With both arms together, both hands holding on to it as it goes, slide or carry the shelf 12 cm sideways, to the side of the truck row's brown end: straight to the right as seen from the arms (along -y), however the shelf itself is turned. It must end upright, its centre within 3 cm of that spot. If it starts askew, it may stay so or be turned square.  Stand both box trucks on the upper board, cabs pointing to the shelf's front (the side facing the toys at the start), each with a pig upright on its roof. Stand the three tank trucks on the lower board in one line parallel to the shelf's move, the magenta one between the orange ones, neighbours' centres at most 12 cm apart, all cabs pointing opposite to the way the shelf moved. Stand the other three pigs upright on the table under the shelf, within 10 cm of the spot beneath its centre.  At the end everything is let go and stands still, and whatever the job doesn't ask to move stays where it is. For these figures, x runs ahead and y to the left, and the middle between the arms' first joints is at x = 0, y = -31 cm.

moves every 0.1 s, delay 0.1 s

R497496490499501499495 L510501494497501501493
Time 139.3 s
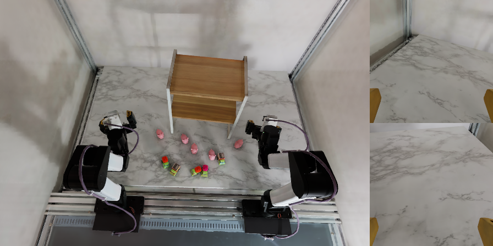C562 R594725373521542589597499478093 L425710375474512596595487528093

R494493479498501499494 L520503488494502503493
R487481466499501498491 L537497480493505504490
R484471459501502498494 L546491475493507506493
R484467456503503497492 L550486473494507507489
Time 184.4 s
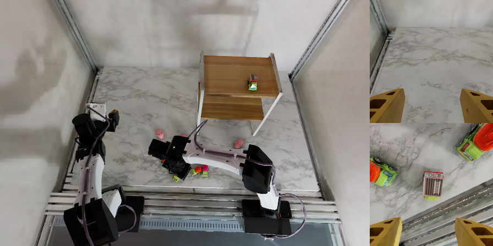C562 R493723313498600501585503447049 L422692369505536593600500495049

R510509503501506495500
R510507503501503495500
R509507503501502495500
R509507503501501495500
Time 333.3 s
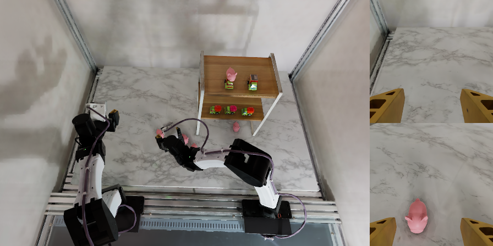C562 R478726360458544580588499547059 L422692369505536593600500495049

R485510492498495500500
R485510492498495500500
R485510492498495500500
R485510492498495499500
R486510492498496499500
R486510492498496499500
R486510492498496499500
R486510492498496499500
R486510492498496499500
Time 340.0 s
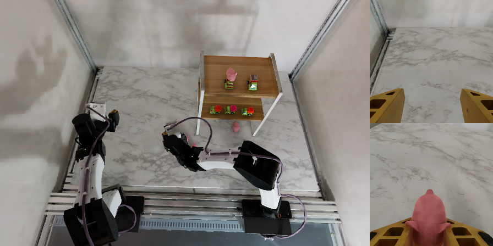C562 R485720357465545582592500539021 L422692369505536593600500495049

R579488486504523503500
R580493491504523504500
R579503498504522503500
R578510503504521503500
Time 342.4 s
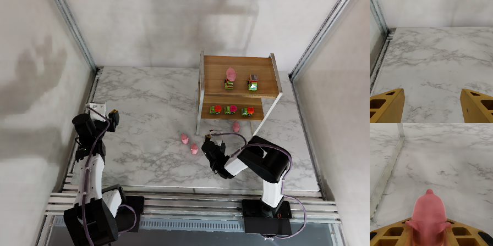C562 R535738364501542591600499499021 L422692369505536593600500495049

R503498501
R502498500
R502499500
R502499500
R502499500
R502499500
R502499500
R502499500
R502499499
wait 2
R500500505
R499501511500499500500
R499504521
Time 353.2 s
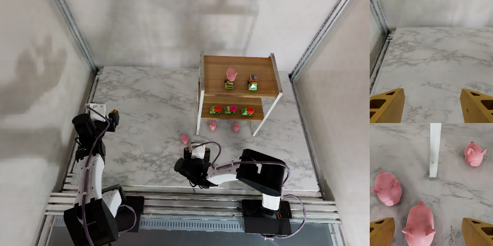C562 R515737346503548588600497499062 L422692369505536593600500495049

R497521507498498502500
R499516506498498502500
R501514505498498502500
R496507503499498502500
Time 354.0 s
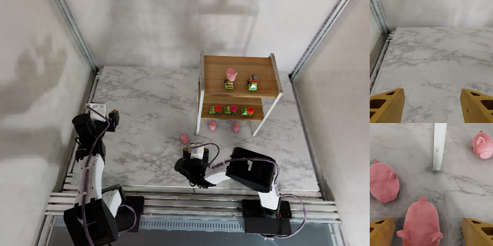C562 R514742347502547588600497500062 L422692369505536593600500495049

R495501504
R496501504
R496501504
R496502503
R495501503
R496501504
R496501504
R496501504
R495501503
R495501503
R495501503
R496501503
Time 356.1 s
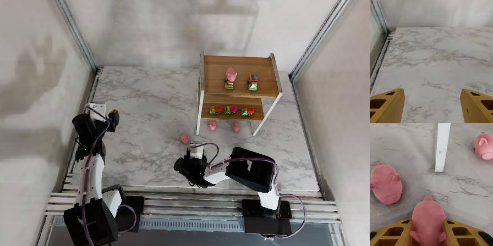C562 R514742348501547588600498500022 L422692369505536593600500495049

R498469500498499499500
R499446500
R500426500499498500500
R507421502
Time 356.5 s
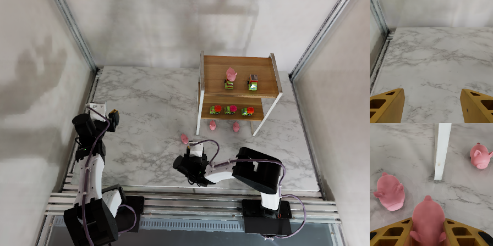C562 R513733348502548588600497499022 L422692369505536593600500495049

R516426503498498498500
R527438505496498494500
R532444507495498492500
R532443508495498492500
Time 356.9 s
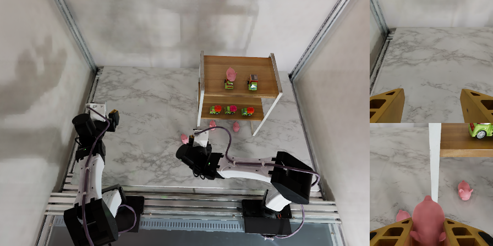C562 R516709350500546589600501499022 L422692369505536593600500495049

R530439507495498494500
R530436506496497495500
R533435504496497496500
R537437500496497496500
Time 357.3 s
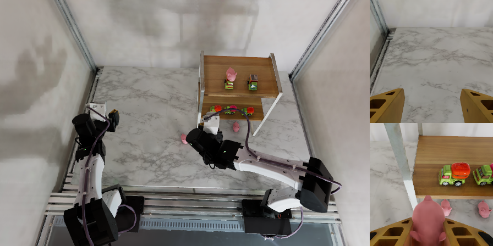C562 R525688353503547588600498498022 L422692369505536593600500495049

R540438497496497496500
R543442493496497497500
R547444490496497497500
R550448486496496497500
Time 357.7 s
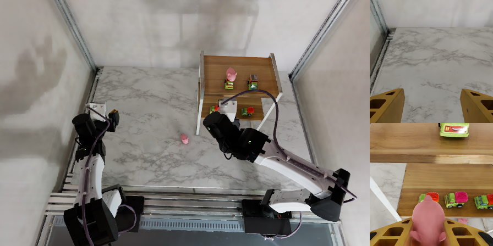C562 R534670354503547588600498497022 L422692369505536593600500495049

R552450483496496497500
R551450482497495498500
R549450481497494499500
R539459494499494500500
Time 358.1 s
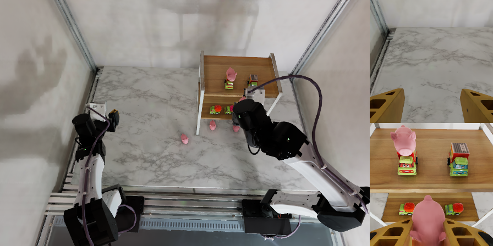C562 R550652351504548588600498496022 L422692369505536593600500495049

R529468507500494501500
R516485514499495500500
R504494516499496500500
R495499511499495501500
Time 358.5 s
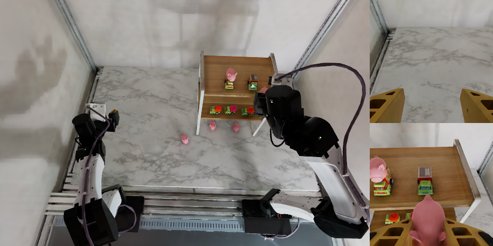C562 R564639353507547588600499493022 L422692369505536593600500495049

R493498506500495502500
R495493502502495503500
R496491500503496503500
R497490500503496504500
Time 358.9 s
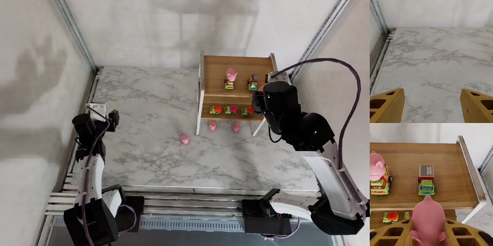C562 R563642355506550586600497495022 L422692369505536593600500495049

R497491500503497504500
R497490500503497504500
R497490500503497504500
R498490500503497504500
R498490500503497504500
R498490500503497504500
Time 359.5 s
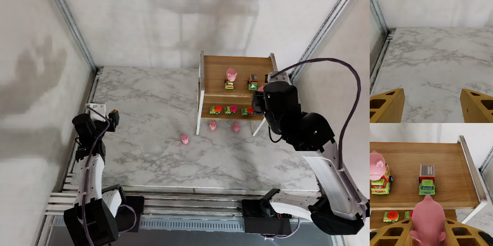C562 R563642355506550586600497495022 L422692369505536593600500495049

R497490500503497503500
R497490500503497503500
R498490500503497503500
R498490500503497503500
R497491500503497503500
R497491500503497503500
R498491500503498503500
R498491500503497504500
R498490500503497504500
R497491500503497503500
R497490500503497503500
R498490500503498503500
R498490500503498503500
R498491500503497503500
R497492500503497503500
R497492500503498503500
R498492500503498503500
R498492500503498503500
R497492500503498503500
R497492500503497503500
R498492500503498503500
R497492500503498503500
R497492500503498503500
R498492500503498503500
R498492500503498503500
R498492500503498503500
R493491512503495504500
R488491524504493504500
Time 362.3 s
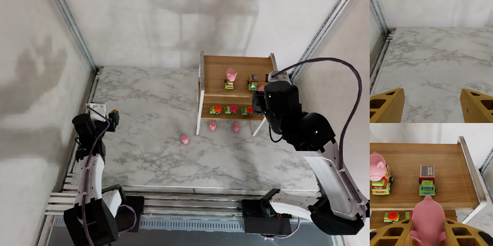C562 R563641355505550586600497496022 L422692369505536593600500495049

R488491538504494504500
R487491546505494504500
R490489548505494504500
R492486547506494504500
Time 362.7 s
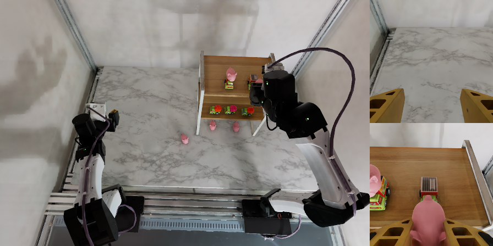C562 R563643366505552585600497497022 L422692369505536593600500495049

R493486544507495505500
R494489542507495504500
R495496526506496504500
R498499513505497503500
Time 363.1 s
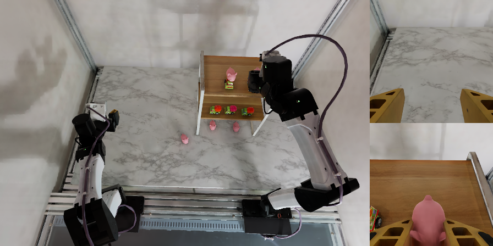C562 R563645379504552585600498497022 L422692369505536593600500495049

R497499504505497503500
R498501501504497502500
R500491499505498503500
R501482498507499503500
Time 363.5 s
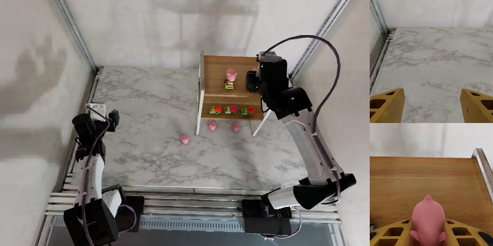C562 R563649381504553585600497497022 L422692369505536593600500495049

R501479498507499503500
R502480498507499503500
R502479498507499503500
R501479498507499503500
R501480498507499503500
R502480498507499503500
R502480498507499503500
R502480498507499503500
R501480498507499503500
R501479498507499503500
R501481498507499503500
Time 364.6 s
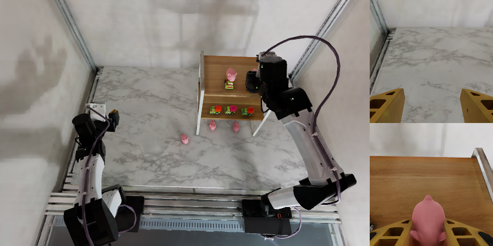C562 R563649381504553585600497497022 L422692369505536593600500495049

R501483499506499503500
R501484500506499503500
R501486500505499502500
R501486500505499502500
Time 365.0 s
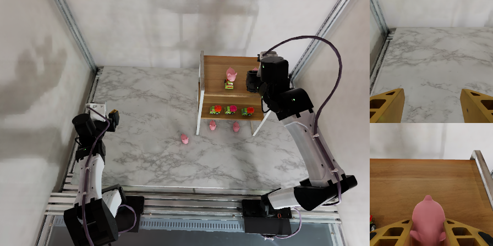C562 R563648381504552585600498497022 L422692369505536593600500495049

R500486499505499502500
R500486499505499502500
R500486499505499502500
R500486499505499502500
R500486499505499502500
R500487499504499502500
R500491500503499502500
R500495501
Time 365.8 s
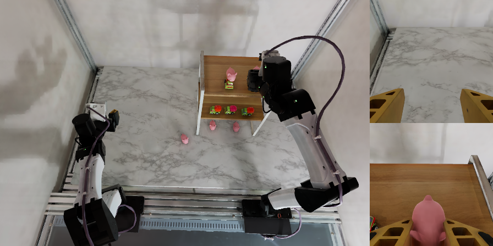C562 R563645380503549587600499497022 L422692369505536593600500495049

R499498501
hold
R498499501
hold
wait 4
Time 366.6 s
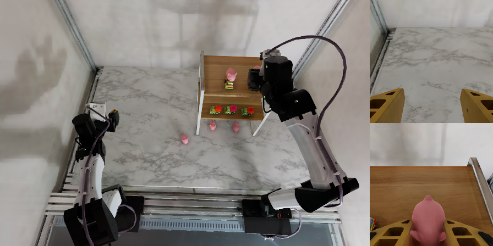C562 R564644380503548588600499497022 L422692369505536593600500495049

R499500501
R500501501
R500504501
R500508501
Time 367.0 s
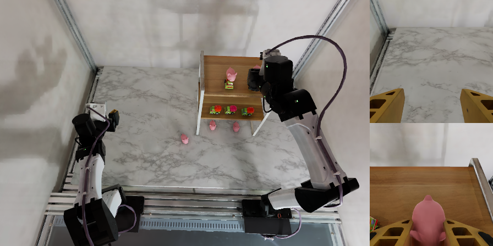C562 R563644381502548588600500498022 L422692369505536593600500495049

R500512500
R500517500
R500518500
R500518500
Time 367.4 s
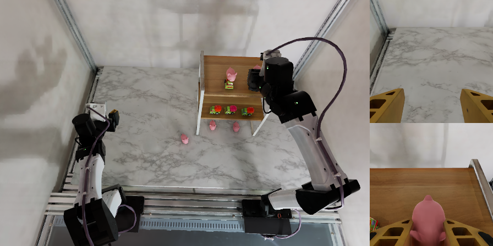C562 R563645380501546589600501498022 L422692369505536593600500495049

R500516500
R500515499
R500512500
R500512500
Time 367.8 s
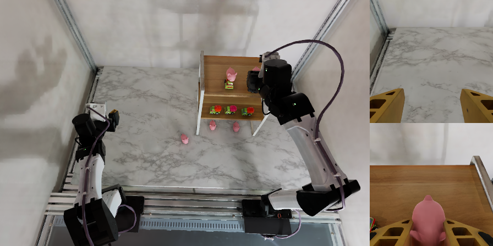C562 R563646381501546589600501498022 L422692369505536593600500495049

R500511500
R500512499
R500512499497500499500
R500512499497500499500
R500512499497500499500
R501512499497500499500
R501512499497500499500
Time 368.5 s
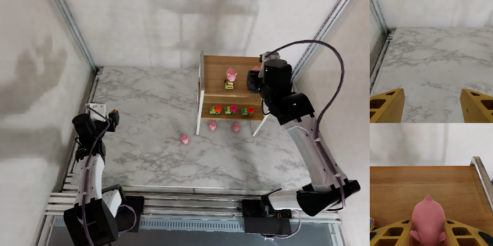C562 R563646381501546589600501498022 L422692369505536593600500495049

R500511499
R500509499
R500509499
R500508499
R500508499
R500508499
R500508499
R500508499
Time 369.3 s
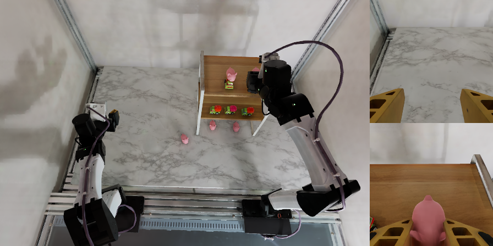C562 R563647381501547588600501498022 L422692369505536593600500495049

R500507500
R500505500
R500502500
hold
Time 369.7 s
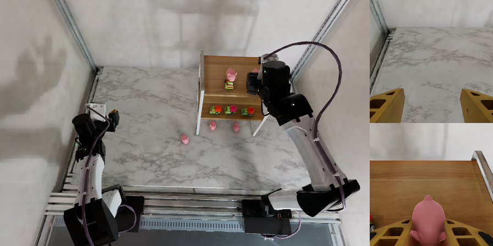C562 R563649380502548588600500498022 L422692369505536593600500495049

hold
R500501500500500500533
R500501500500500500533
R500501500500500500518
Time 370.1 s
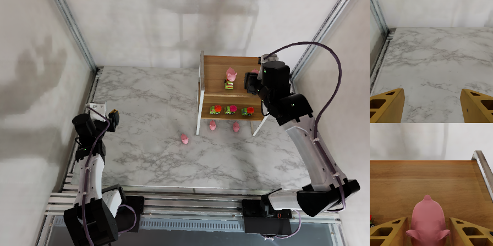C562 R563649380502548588600500498045 L422692369505536593600500495049

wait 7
R502495487499501499500
R505489474497503498500
R507484454498504498500
R508481439498505499500
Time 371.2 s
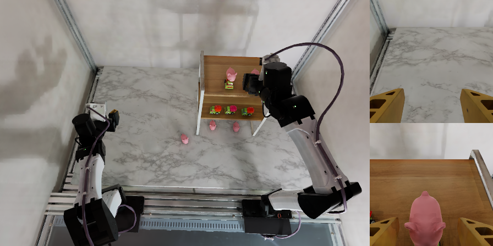C562 R564648377502548588600500498054 L422692369505536593600500495049

R502485432501505500500
R499495433502506501500
R483521455500505501500
R470543477498504499500
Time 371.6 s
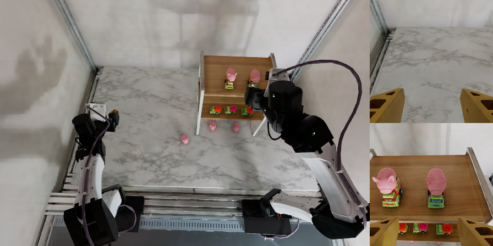C562 R560640356497542591600504501054 L422692369505536593600500495049

R461557495497504498500
R454556501499504499500
R454549503502504502506
R453546503504503503506
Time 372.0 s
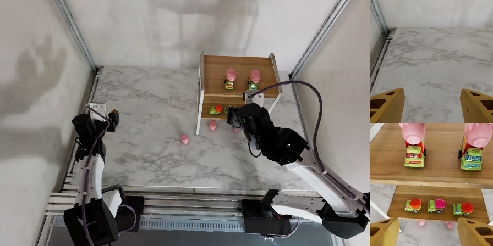C562 R546658351495547588600501505055 L422692369505536593600500495049

R455547503505503503505
R455549503505502503500
R457551503504502503500
R459552503504502503500
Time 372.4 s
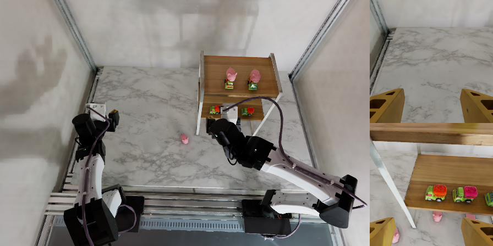C562 R531676351492547588600502508061 L422692369505536593600500495049

R461553502504501503500
R462555501505501503500
R463556500505501503506
R463557500504501503506
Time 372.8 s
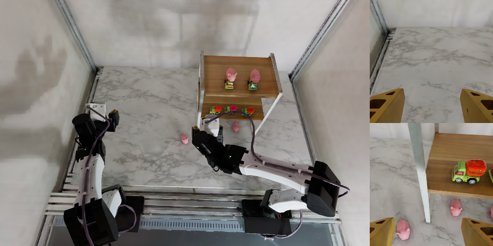C562 R521693351489547588599502511061 L422692369505536593600500495049

R464558500504501503505
R465559499504500502500
R471553498503501501500
R476547497503501500500
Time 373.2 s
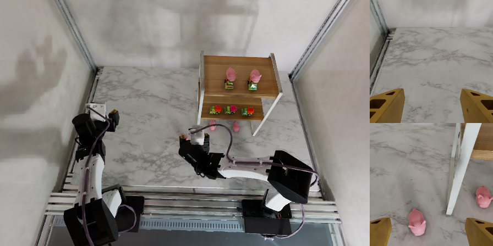C562 R508715351486546588599501515068 L422692369505536593600500495049

R484534498503502499500
R489526498503502499500
R494515499502502498500
R498509499502503498500
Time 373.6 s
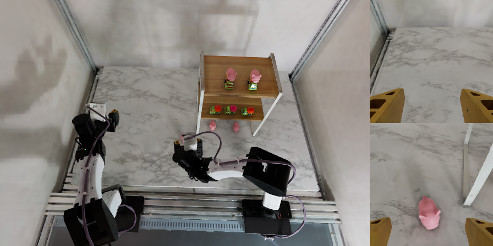C562 R503726350485546587599501517068 L422692369505536593600500495049

R500507499502503498500
R500507498502503497500
R501508498502503497500
R501509498501503496500
